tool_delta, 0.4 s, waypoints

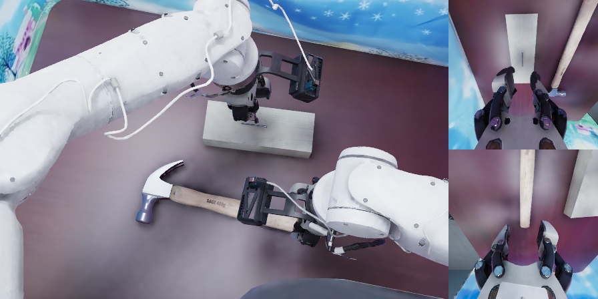R 126 920 154, -20 98 4, 21 0 98, 59. L 48 888 337, 24 97 -4, -14 -1 -99, 29. Camera 1025, 0 96 28, 100 0 0

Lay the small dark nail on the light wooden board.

done
